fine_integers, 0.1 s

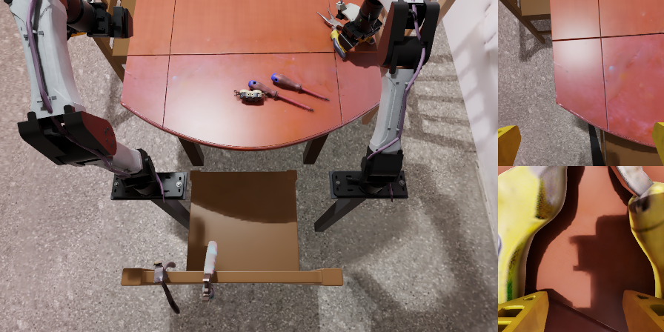R 475 -318 17, 5 5 -100, 57 -82 -1, 52. L 279 348 301, 46 -2 -89, -3 -100 0, 94. Camera -259 9 866, 34 2 -94, 0 -100 -2
47473,-31775,1734,-29707,-9246,-917,5181,27876,34846,30068,30443,-533,7414,9440

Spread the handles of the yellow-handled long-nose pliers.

47770,-32179,2836,-29795,-9414,-1304,5287,27869,34840,30067,30441,-534,7411,9440
